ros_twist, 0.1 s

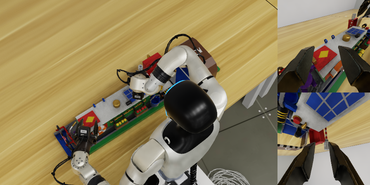R 315 -85 171, 42 -44 -80, 73 68 2, 26. L 292 176 155, 70 -69 -19, -71 -71 -2, 45. Camera -308 417 1554, 37 -29 -88, -62 -79 0

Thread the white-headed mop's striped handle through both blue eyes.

right_twist: {linear: {x: 0.049, y: -0.021, z: -0.064}, angular: {x: -0.03, y: 0.00, z: 0.05}}
right_gripper: {position: 0.026}
left_twist: {linear: {x: 0.004, y: 0.001, z: 0.003}, angular: {x: 0.00, y: 0.00, z: 0.00}}
left_gripper: {position: 0.045}
